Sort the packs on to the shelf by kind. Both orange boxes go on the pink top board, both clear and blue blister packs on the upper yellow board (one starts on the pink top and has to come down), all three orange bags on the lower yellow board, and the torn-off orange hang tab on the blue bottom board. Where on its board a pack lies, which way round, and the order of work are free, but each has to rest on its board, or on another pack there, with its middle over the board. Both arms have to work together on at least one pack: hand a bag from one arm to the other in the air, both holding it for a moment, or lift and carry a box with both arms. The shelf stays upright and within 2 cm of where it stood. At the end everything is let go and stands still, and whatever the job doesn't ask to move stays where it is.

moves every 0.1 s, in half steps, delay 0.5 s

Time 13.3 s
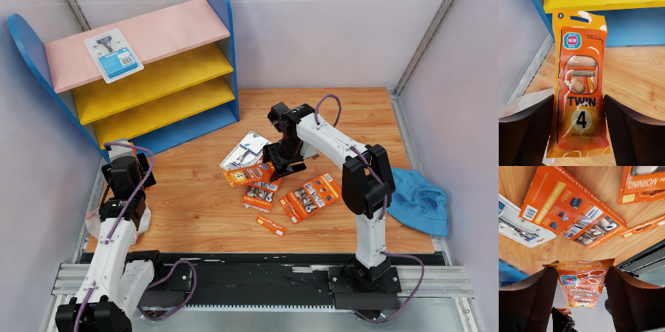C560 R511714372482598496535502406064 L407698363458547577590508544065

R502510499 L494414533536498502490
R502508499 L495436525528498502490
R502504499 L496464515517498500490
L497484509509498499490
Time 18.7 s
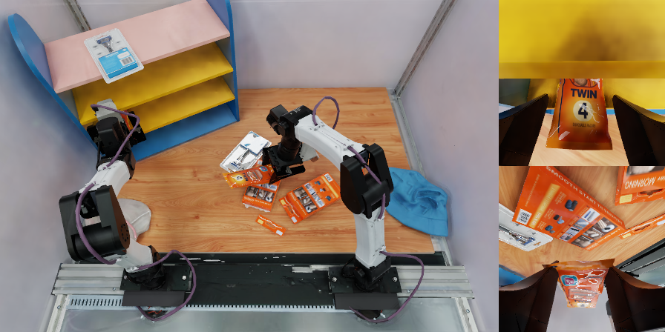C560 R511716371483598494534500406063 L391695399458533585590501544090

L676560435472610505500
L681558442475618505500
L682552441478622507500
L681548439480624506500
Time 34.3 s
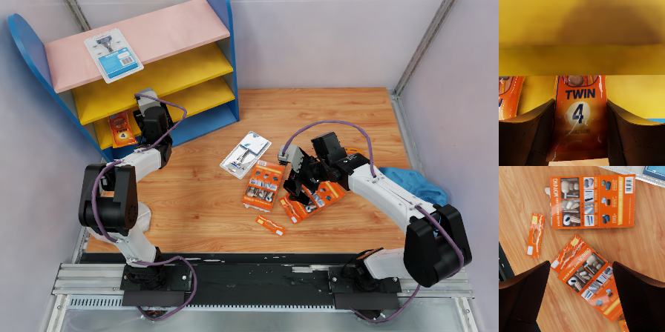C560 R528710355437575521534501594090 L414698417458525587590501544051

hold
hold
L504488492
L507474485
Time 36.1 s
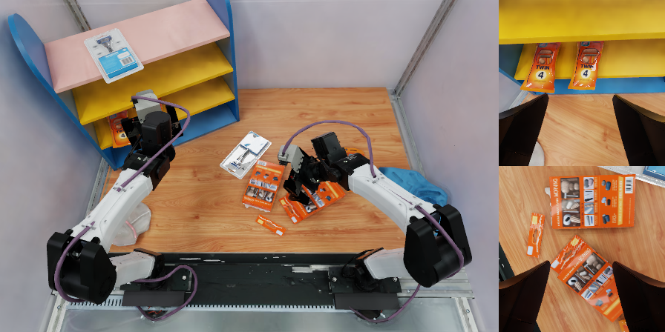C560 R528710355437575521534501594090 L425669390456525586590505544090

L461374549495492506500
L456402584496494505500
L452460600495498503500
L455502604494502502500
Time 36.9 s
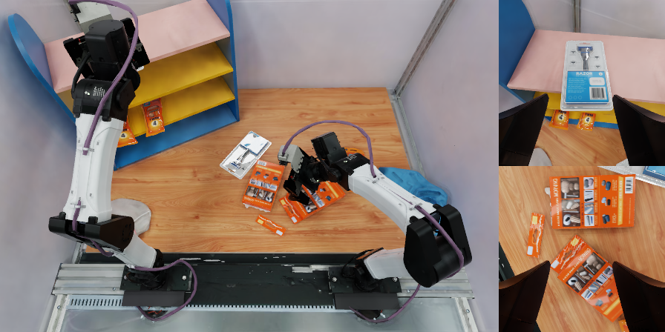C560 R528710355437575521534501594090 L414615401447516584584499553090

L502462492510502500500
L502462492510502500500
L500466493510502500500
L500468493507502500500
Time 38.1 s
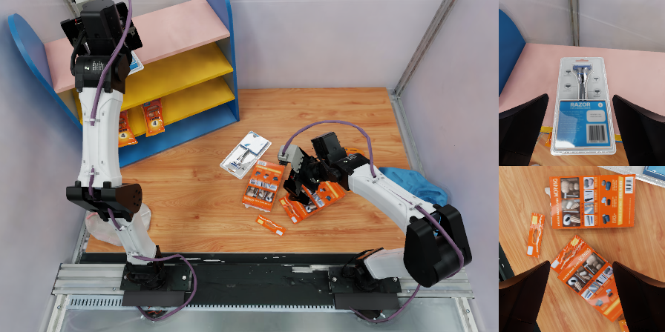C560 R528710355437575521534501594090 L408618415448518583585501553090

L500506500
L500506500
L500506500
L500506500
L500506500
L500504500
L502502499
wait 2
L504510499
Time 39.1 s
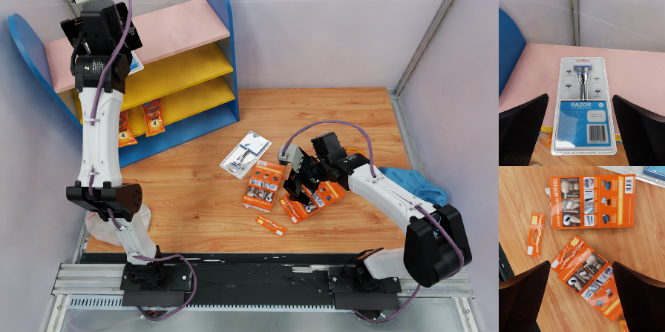C560 R528710355437575521534501594090 L408618415447518583585501553090

L506518498
L508524497500498500500
L510506493507496500500
L509484492514498500500
L508472490518498498500
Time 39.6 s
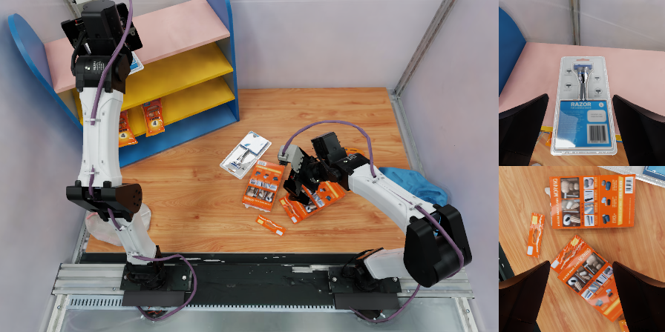C560 R528710355437575521534501594090 L408619415447519583584502554090

L502470492518498498500
L500474493518498498500
L501484494513498498500
L502490496513500498500
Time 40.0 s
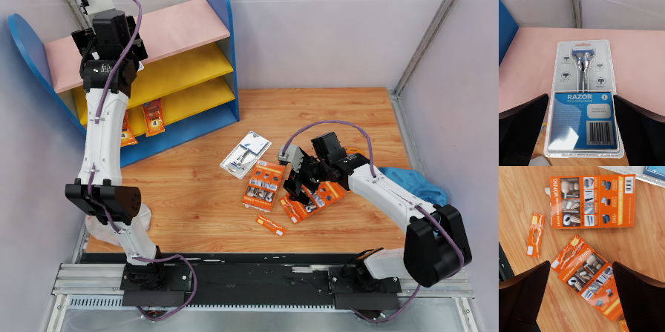C560 R528710355437575521534501594090 L408628415446525581584507554090

L502492496513500498500
L502496496513500498500
L502502496511500498500
L503510498506500498500
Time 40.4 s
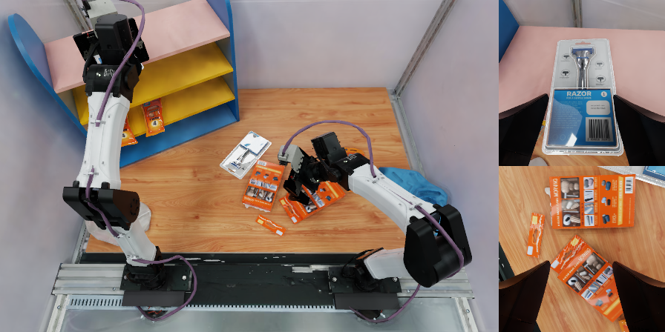C560 R528710355437575521534501594090 L408629415446523581584506555090

L504510499
L503508501
L503508501
L503508501
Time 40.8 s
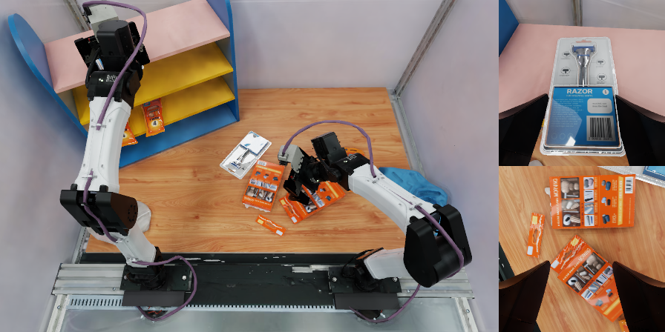C560 R528710355437575521534501594090 L408630414445520581583504555090

L503508501
L503508501
L503508501
L503508501
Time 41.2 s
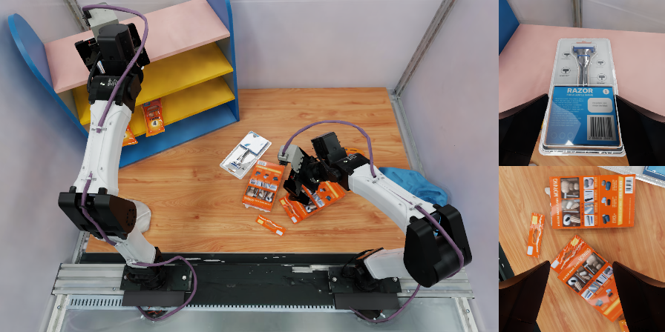C560 R528710355437575521534501594090 L408630414445518582583502555090

L503508501
L504506499
L503506501
L502506499
L503506501
L503506501
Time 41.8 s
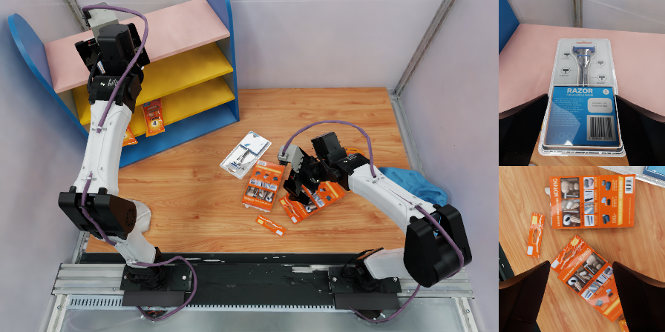C560 R528710355437575521534501594090 L408631414445518582583502556090

L503506501
L503506501
L502506499
L502506499
L502506499
L502506499
L502506499
L502506499
L500506500
L500506500
L500504500
L500504500498500501460
L500504500498500501460
L497504499498500501460
L494504499498500501460
L496504498498500501460
L494504499
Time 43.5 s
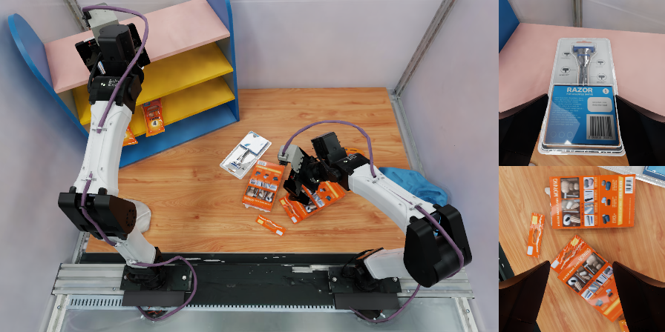C560 R528710355437575522534501594090 L409631414445518582583501555085

L494504499
L494504499
L494504499
L497504499
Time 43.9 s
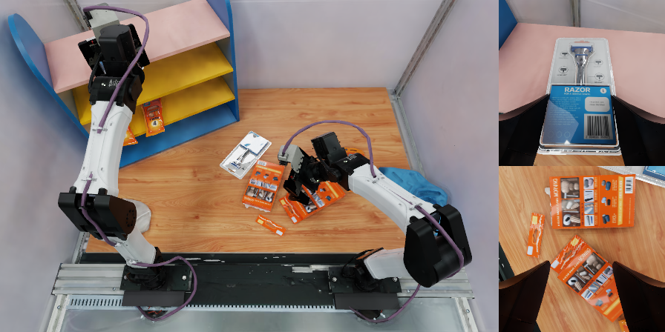C560 R528710355437575522534501594090 L409631414446517582584501555081

L497486499
L500468500
L500438493
L505410489
L520414445504496499490
L535422399512492499490
L549432360518490498490
L552430336522490497490
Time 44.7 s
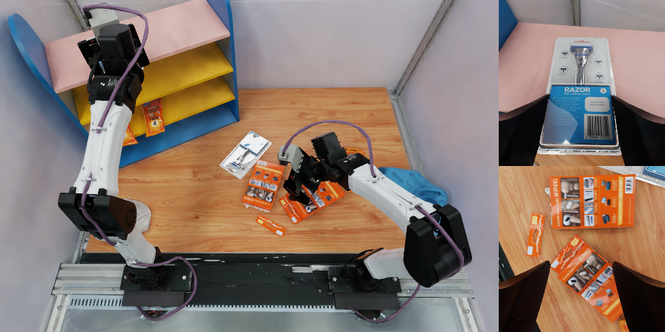C560 R528710355437575522534501594090 L409630414446519582584503555081

L543430332525486495490
L538434343527482494490
L542434360530482491490
L549436370534484489490
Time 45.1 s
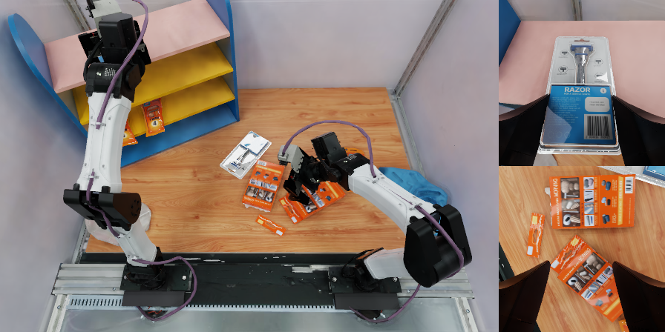C560 R528710355437575522534501594090 L415627405446527580584511553081

L528478399533494485490
L501514420534502479490
L453564450534506479490
L437572475539512476490
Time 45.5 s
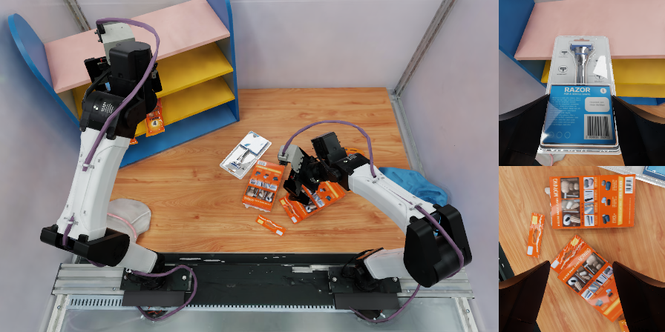C560 R528710355437575522534501594090 L427623380448525582586513550081

L432572503541514475490
L440562522540516477490
L458516545539512483490
L472484562535508488490
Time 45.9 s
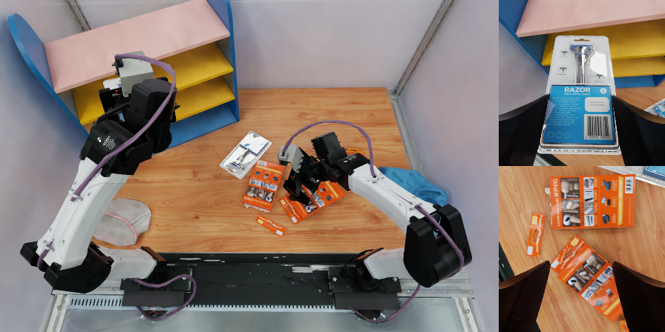C560 R528710355437575522534501594090 L432631366452525584588517545081

L496438561536508490490
L505420550539506490490
L509418535538504491490
L506418527539502493490
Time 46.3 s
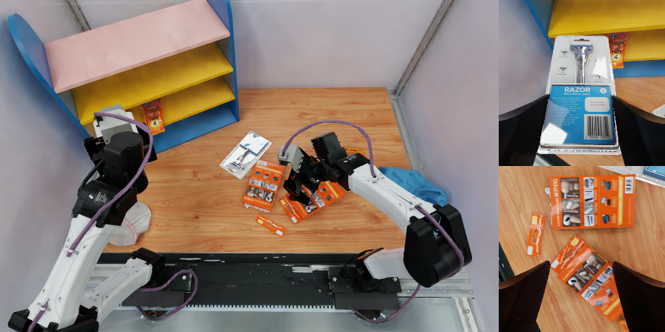C560 R528710355437575522534501594090 L416656358452528584588513546081

L503418525539500493490
L501420523537498494490
L502424521534498493490
L500432517530498494490
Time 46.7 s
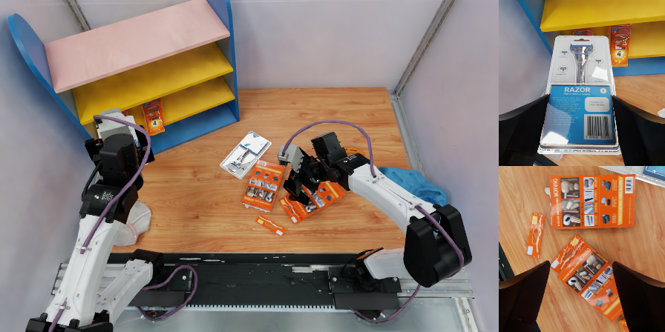C560 R528710355437575522534501594090 L413662363455530585589511543081

L499438513527498494490
L500446510523498494490
L497458507517498496490
L499476506511498498490
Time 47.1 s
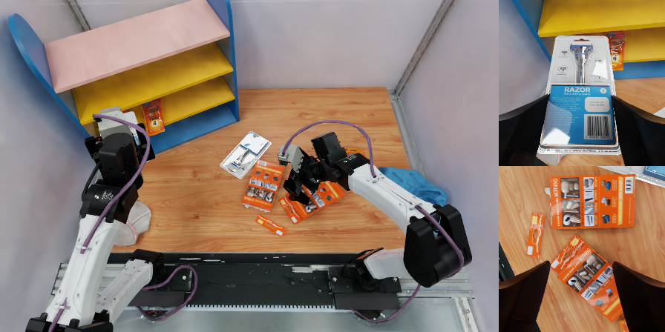C560 R528710355437575522534501594090 L414660364457527586590509542081

L498492501
hold
L499508498
L499508498
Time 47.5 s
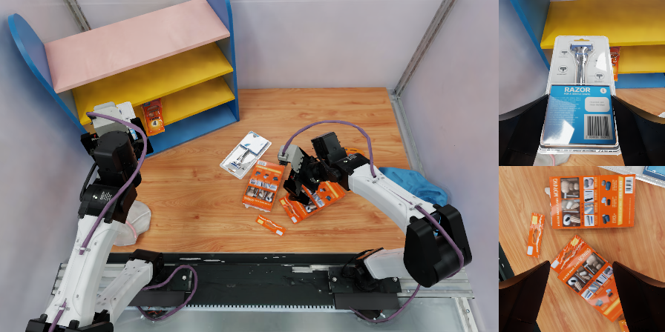C560 R528710355437575522534501594090 L414654366457519588590504543081

L499508498
L502508499
L502508499
L502508499
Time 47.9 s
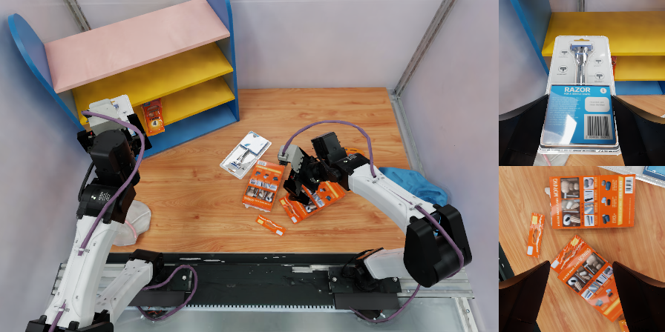C560 R528710355437575522534501594090 L414650366457516589590501544081

L502508499
L502508499
L502508499
L500508500
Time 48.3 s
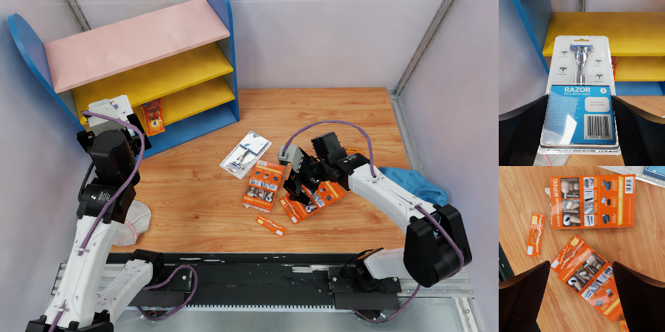C560 R528710355437575522534501594090 L414650366456516588590501544081

L500508500
L492508517
L485508532496502498490
L469510572493502497490
L457504607493504497490
L455490633498508497490
L457474643505512497490
L462466635511514498490
L461456624514512500490
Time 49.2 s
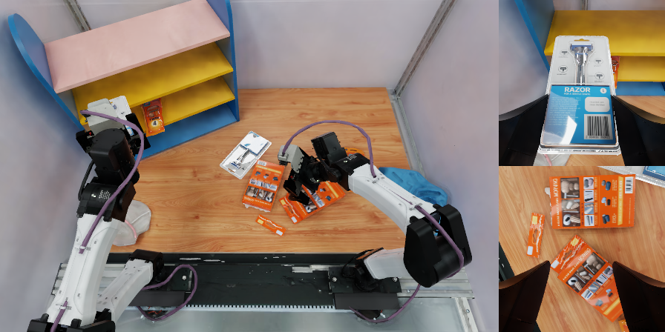C560 R528710355437575522534501594090 L412652367454518587589502546081

L467468605513512501490
L471478592512510504490
L480490570512510504490
L482502556511508505490
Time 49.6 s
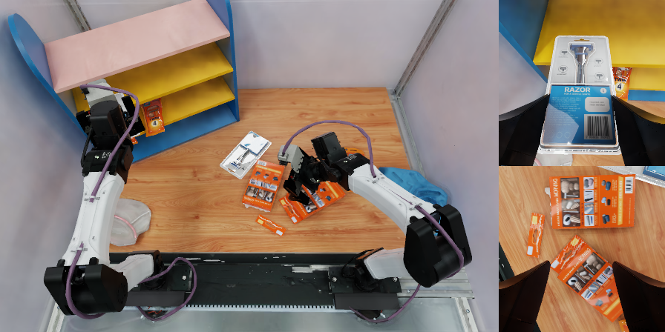C560 R528710355437575522534501594090 L403660386453530583587504548081

L487508538508506504490
L492516527506506505490
L497514517505506504490
L497512509502506503490
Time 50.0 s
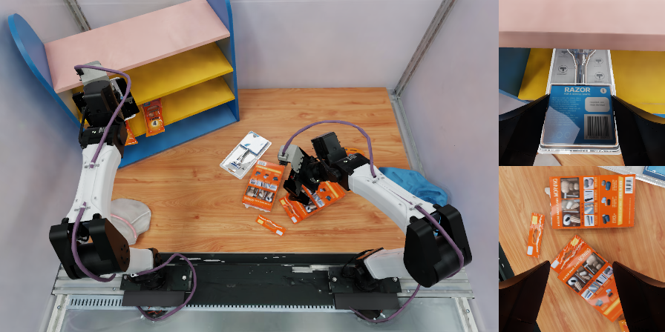C560 R528710355437575522534501594090 L397661401455529584588501547081

L497510507
L497510507
L499508506
L499510506
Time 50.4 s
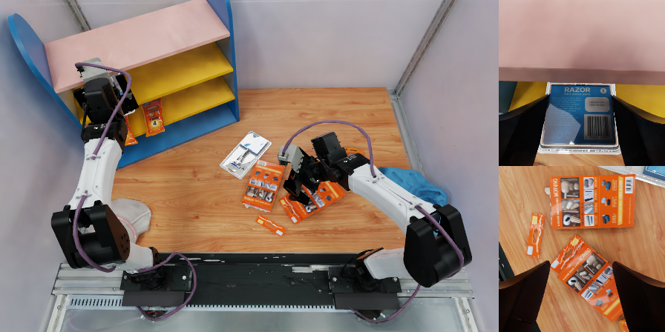C560 R528710355437575522534501594090 L395662406455526585589500546081

L499510506
L498508504
L499506503
L500506500
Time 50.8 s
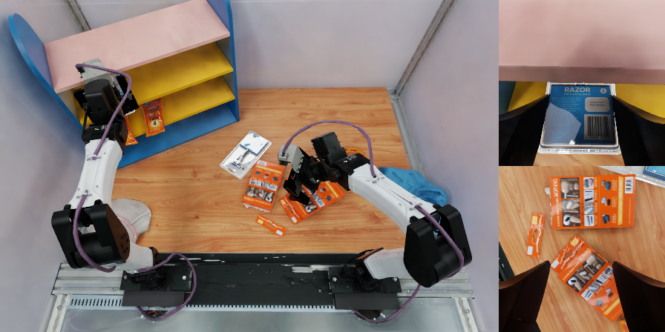C560 R528710355437575522534501594090 L395662406456525586589500546081

L502506499
L502506499
L502504499
L502504499
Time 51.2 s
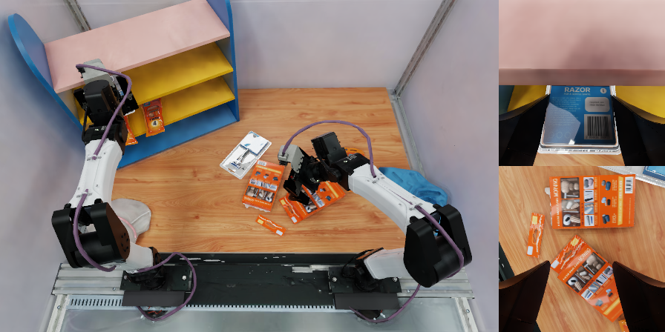C560 R528710355437575522534501594090 L395663407457524587590501544081

L501504497
L501504497
L501504497
L501504497
L501504497
L501504497
L501504497
L502504499
L501504497
L501504497
L502504499
L502504499500500500514
L501504497500500500510
L499504498500500500509
L500500500
hold
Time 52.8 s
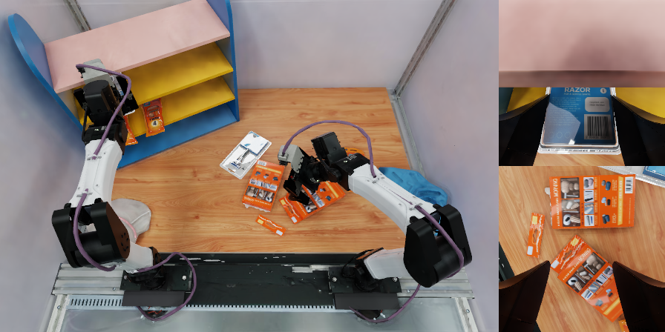C560 R528710355437575522534501594090 L395663407457524587590501544081

hold
L504484492
L509470484
L528454445
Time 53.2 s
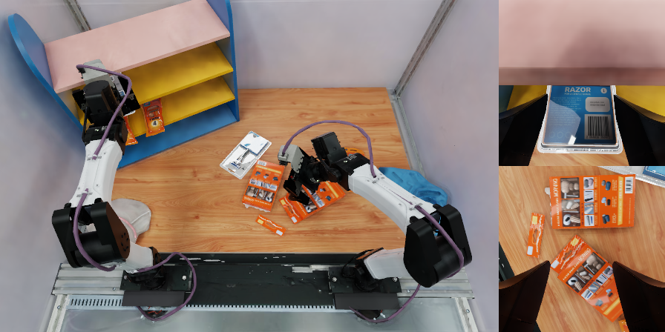C560 R528710355437575522534501594090 L394663407457525587590501544089

L544438409
L560428372503498501500
L567424350506494501500
L591462396512508499500
L613504449513522498500
L633556513512536497500
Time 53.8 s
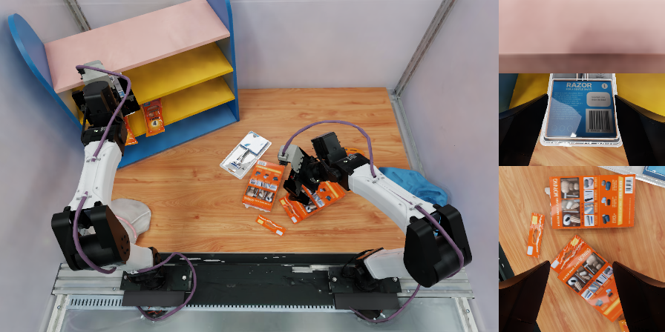C560 R528710355437575522534501594090 L396663404457527586590502544089

L640572549514544495500
L643568567520546494500
L645550570528550491500
L652532570534552489500
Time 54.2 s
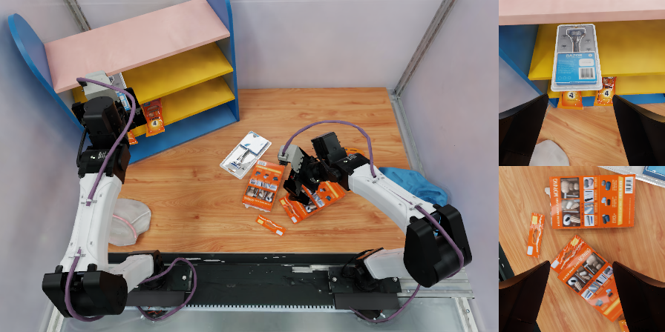C560 R528710355437575522534501594090 L410652384462522590592502538089

L658522571535554488500
L661524572535556488500
L663528568534558489500
L662530566534558489500
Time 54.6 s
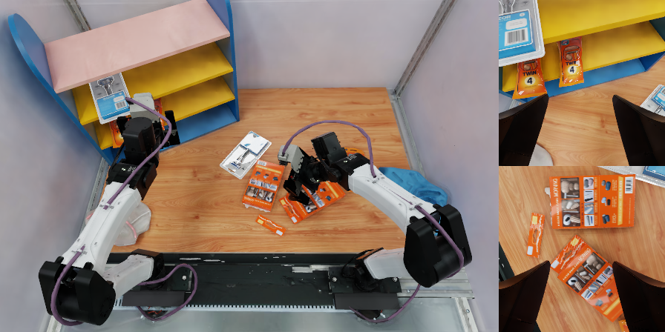C560 R528710355437575522534501594090 L431673387484528595599504516089

L664530562533558487500
L666530561533558487500
L666528561531560486500
L656516568533554485500
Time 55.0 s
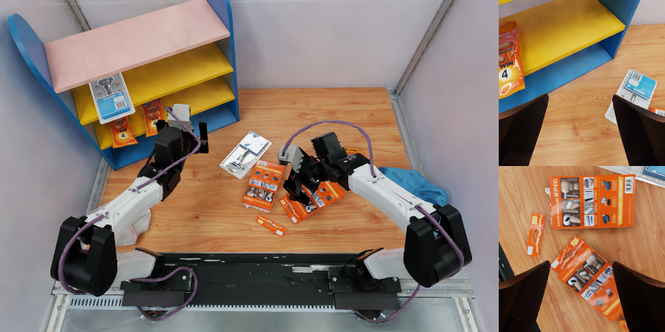C560 R528710355437575522534501594090 L453689394510526596599501489089

L646500572535548481500
L606486559532532483500
L568484543527520486500
L540462531524510486500
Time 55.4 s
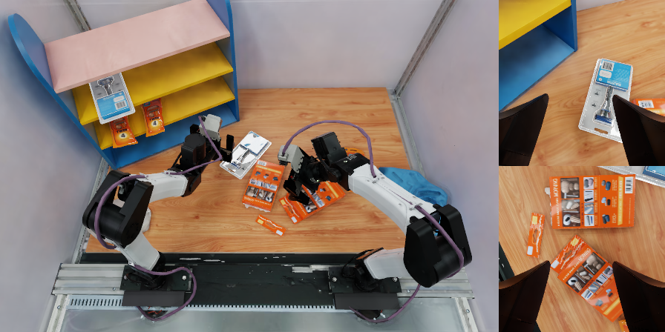C560 R528710355437575522534501594090 L475710400536528589593500462089

L529444531524506486500
L526434531524504486500
L526434531523504487500
L523438530521502488500
